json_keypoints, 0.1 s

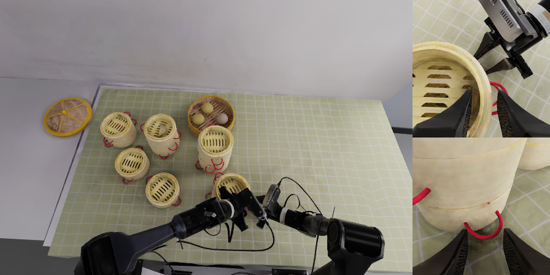R 268 -154 21, 37 78 -51, 90 -43 0, 36. L 230 -97 148, 27 -46 -85, -86 -51 0, 27. Camera 76 19 926, 46 2 -89, 7 -100 1
{"right": {"points": [223.5, -247.4, 81.9, 242.2, -141.9, 20.8, 293.2, -166.2, 20.5]}, "left": {"points": [197.6, -42.2, 250.1, 209.2, -108.9, 148.2, 249.9, -84.8, 148.1]}}

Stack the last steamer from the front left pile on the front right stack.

{"right": {"points": [223.6, -247.3, 82.0, 258.8, -149.7, 20.8, 276.8, -158.3, 20.7]}, "left": {"points": [198.8, -43.4, 251.9, 210.6, -109.9, 149.8, 251.7, -85.4, 149.9]}}
